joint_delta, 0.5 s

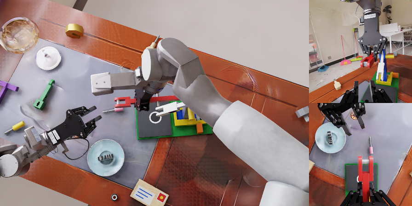R joints 94 2 -105 -68 35 30 64, 409 111 194, -10 24 -97, 90 43 1, 12. L joints 20 69 42 -103 -27 -52 12, 338 211 182, 77 -63 11, -62 -78 -11, 23. Camera 149 -37 1093, 29 11 -95, 35 -94 0

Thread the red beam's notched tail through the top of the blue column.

R516514474495522479492488 L500500500500500500500501
